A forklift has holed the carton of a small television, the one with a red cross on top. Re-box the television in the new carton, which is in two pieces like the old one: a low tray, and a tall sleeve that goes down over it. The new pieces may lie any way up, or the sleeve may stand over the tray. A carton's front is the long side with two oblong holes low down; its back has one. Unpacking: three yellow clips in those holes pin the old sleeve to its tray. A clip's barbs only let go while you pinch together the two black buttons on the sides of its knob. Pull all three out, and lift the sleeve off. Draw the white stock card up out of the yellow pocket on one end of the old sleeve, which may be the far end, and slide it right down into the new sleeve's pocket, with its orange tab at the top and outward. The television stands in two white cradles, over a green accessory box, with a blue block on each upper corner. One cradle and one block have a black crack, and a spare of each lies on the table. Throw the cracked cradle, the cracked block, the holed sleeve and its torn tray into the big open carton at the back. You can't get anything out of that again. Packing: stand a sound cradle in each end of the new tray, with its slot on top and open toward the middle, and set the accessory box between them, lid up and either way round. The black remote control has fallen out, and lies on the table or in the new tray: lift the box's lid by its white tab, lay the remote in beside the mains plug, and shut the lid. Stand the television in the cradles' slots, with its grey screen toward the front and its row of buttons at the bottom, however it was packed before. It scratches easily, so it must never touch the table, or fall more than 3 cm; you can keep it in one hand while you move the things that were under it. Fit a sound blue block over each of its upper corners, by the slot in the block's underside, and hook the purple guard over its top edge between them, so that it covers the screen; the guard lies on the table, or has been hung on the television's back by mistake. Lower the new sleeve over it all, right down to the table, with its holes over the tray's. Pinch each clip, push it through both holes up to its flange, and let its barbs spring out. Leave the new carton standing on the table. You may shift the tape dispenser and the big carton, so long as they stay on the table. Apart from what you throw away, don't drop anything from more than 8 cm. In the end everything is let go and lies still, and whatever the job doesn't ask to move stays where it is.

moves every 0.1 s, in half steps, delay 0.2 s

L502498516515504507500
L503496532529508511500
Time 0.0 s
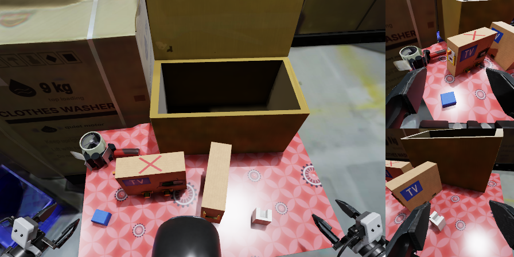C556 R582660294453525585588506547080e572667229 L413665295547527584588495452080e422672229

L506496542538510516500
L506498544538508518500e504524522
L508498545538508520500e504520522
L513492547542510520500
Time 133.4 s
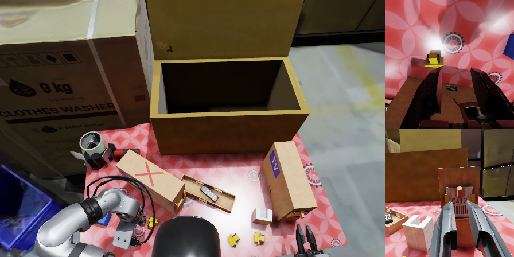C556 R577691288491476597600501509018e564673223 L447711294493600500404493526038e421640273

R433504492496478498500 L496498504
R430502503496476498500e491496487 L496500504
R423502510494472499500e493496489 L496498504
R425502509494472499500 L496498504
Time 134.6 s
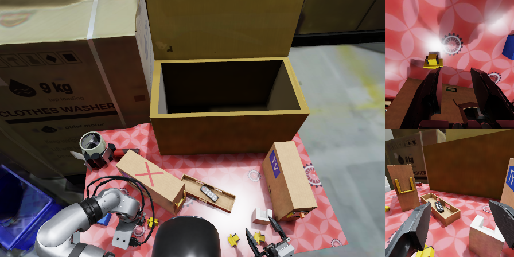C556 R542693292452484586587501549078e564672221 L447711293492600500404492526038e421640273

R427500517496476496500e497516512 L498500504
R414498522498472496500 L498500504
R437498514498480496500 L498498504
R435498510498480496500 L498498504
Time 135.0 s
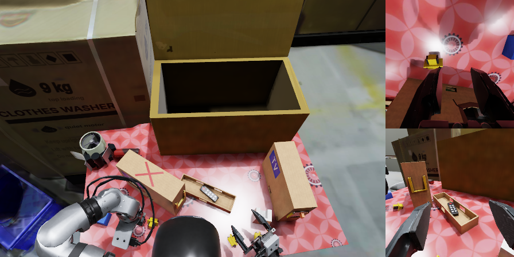C556 R531693295440487579580502560079e564674224 L447711293492600500404492526038e421640273

R425498513496478496500 L498498504
R409496519496472496500 L498498504
R433498509496480496500 L498500504
R432498507495480494500 L498500504
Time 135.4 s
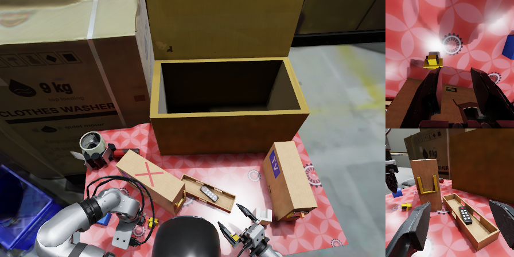C556 R520693299431490572572502569079e565677228 L447711293492600500404492526038e421640273

R425496509497480494500 L498498504
R415492512499476494500 L498498504
R434496506498482496500 L498498504
R444496505498486496500 L498500504
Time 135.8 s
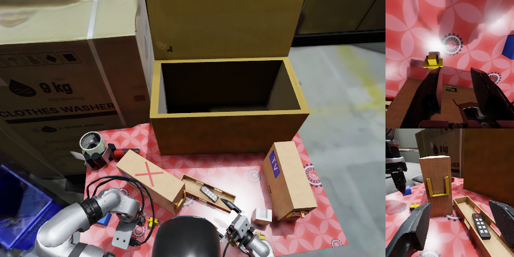C556 R508693302423494564564501577079e565681234 L447711293492600500404492526038e421640273

R450494507500490498500 L498498504
R450492507500490498500e482524522 L498498504
R458492504500490498500 L498500504
R464492503502492498500 L498500504
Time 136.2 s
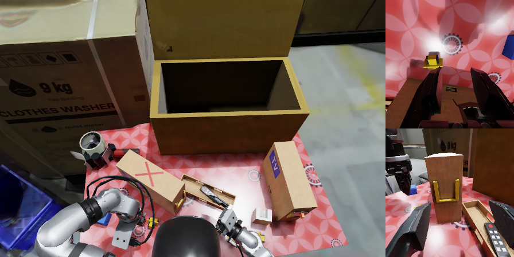C556 R499693304419497558558502581079e564685240 L447711293492600500404492526038e421640273

R470490501504492500500 L498498504
R474490501504494500500 L498498504
R478490500504494500500 L498498504
R478490500502494500500 L498498504
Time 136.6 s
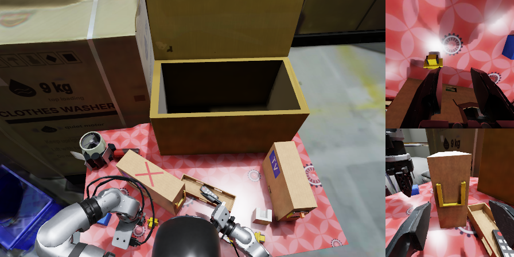C556 R494693305417498556556502583079e561687243 L447711293492600500404492526038e421640273

R478488500502494502500 L498500504
R478488500502494502500 L498500504
R484488500504496502500 L498498504
R488488497
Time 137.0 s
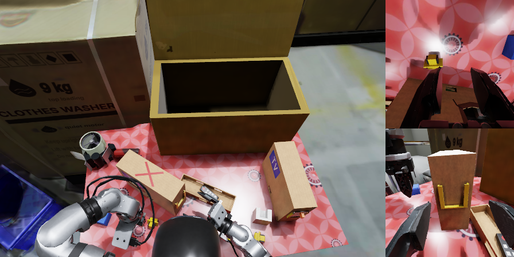C556 R492694306416500554554502584079e561688244 L447711293492600500404492526038e421640273

R492488497
R492488497 L498500504
R492488497504496502500 L498500504
R492488497504496502500
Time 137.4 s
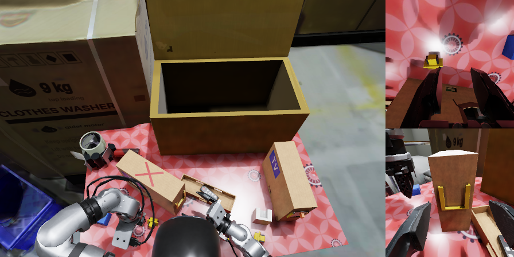C556 R491693306416500554554502584079e560689245 L447711294492600500404492526038e421640273

R492488497
R492488497
R492488497
R492488497
R494488499
R494490499
R494490499
R494490499
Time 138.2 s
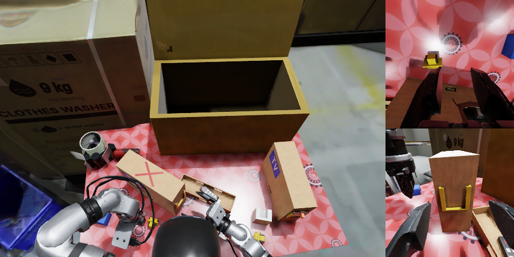C556 R491693306416499554554502584079e560689245 L447711294492600500404492526038e421640273

R494490499
R494490497
R494490497
R494490497
R494492497
R494492499
R494492499
R496492498
R496492498
R496492498
R496492498
R490490499
R484488502506496501500
R476488504506494501500
R475490507
R473496509
R471498513
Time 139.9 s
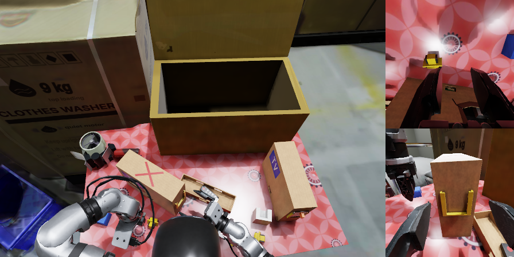C556 R489692307415498552552501585079e559690247 L447711294492600500404492526038e421640273

R462496518
R456496522
R454498523
R458500520
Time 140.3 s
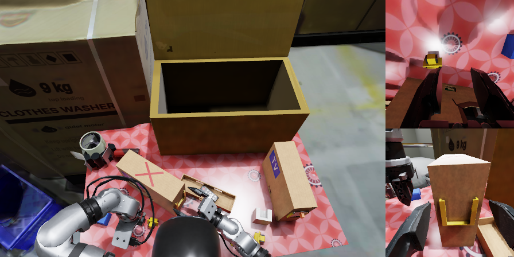C556 R483692310414497552552501586079e556692251 L447711294492600500404492526038e421640273

R467500513
R473498511
R477496508
R477494508
